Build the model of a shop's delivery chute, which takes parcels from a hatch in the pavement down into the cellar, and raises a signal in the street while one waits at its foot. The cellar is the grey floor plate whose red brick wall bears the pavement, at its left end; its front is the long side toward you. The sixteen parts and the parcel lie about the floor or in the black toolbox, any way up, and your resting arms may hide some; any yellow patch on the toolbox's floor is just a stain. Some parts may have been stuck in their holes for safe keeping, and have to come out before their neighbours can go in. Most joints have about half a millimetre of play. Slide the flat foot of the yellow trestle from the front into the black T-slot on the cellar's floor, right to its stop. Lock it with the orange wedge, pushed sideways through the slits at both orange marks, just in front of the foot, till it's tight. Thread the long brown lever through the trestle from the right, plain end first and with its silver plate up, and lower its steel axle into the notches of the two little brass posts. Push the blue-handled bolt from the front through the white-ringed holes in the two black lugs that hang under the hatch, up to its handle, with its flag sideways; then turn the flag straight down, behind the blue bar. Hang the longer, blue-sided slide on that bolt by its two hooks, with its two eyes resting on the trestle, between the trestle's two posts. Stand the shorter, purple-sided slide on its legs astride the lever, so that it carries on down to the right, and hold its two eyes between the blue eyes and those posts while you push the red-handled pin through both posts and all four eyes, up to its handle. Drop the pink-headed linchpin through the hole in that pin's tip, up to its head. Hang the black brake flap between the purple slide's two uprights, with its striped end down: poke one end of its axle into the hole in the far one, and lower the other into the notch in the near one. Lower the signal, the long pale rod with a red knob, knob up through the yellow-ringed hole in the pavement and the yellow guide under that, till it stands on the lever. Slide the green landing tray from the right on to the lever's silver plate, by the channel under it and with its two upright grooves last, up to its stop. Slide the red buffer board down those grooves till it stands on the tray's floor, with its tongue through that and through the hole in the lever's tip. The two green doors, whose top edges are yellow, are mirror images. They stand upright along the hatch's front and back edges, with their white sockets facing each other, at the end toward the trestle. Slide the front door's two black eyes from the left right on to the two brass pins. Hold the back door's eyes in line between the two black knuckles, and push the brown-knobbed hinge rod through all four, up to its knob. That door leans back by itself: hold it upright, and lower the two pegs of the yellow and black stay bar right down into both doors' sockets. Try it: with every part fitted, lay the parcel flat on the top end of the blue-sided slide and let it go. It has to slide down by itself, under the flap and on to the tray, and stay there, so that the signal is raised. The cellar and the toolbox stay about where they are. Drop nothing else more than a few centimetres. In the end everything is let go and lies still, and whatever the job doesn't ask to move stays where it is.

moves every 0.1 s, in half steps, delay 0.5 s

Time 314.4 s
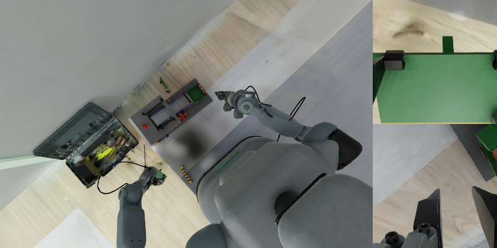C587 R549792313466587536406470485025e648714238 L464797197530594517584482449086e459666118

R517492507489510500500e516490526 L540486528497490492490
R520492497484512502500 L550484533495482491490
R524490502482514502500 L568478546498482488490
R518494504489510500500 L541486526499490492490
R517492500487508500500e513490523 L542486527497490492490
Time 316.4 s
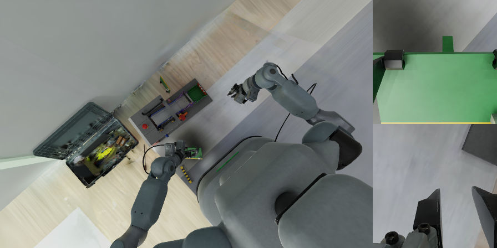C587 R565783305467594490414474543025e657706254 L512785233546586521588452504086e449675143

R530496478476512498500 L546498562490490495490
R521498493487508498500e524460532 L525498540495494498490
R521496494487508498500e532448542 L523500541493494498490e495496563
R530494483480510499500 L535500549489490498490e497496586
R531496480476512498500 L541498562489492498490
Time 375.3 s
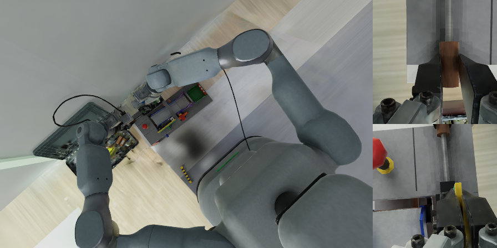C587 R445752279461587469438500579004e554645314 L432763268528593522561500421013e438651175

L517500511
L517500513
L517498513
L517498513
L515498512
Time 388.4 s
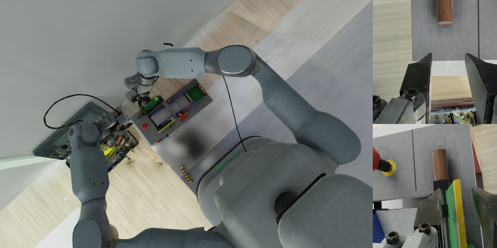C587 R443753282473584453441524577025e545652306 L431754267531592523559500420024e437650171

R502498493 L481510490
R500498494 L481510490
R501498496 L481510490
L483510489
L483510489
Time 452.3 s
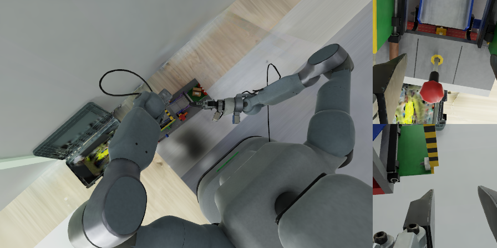C587 R505741287400499503501400500035e636675313 L464731269489599498572507431059e465589211

hold
hold
hold
hold
hold
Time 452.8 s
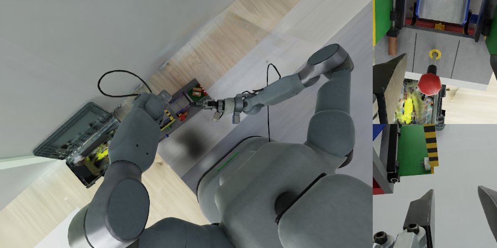C587 R505741287400499503501400500035e636675313 L463731268489599498572507431059e467587210

hold
hold
hold
hold
hold
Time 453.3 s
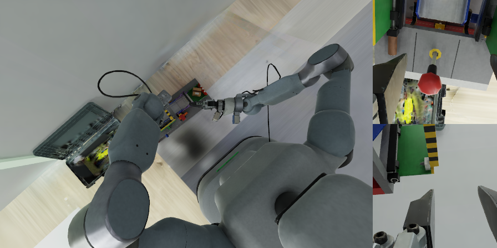C587 R505741287400499503501400500035e636675313 L463731268489599498572507431059e467587210

done
